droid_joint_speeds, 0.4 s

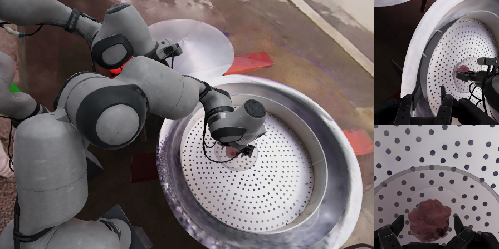R joints 37 41 -42 -115 42 139 -57, 591 -349 62, 0 -1 -100, 43 -90 0, 89. L joints -33 3 -3 -129 -26 155 -46, 496 -87 285, 22 -39 -89, 45 -77 45, 41. Camera 227 -464 902, 31 37 -88, 77 -64 0

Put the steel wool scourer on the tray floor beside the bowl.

[0.00, 0.00, 0.00, 0.01, 0.00, -0.01, 0.00, 0.05, 0.00, 0.00, 0.00, 0.00, 0.00, 0.00, 0.00, 0.55]
